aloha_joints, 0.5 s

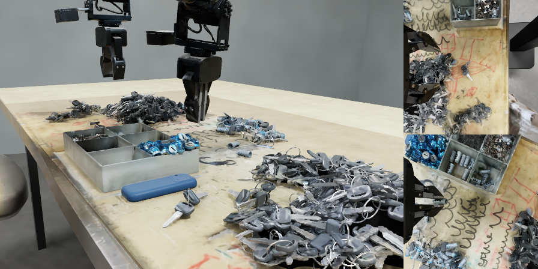R joints -86 -19 111 -100 -32 50 41, 411 -8 76, 0 11 -99, 93 38 4, 12. L joints -105 67 -128 -113 -28 -40 -57, 341 282 136, 0 -1 -100, 1 100 -1, 68. Camera 6 -637 226, 54 81 -25, 83 -55 1
[-1.840, 1.172, -2.226, -1.964, -0.486, -0.704, -0.991, 0.64, -1.494, -0.330, 1.943, -1.748, -0.557, 0.873, 0.712, 0.11]

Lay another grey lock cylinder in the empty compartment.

[-1.840, 1.172, -2.226, -1.964, -0.486, -0.704, -0.991, 0.65, -1.522, -0.438, 2.016, -2.010, -0.466, 0.787, 0.631, 0.00]
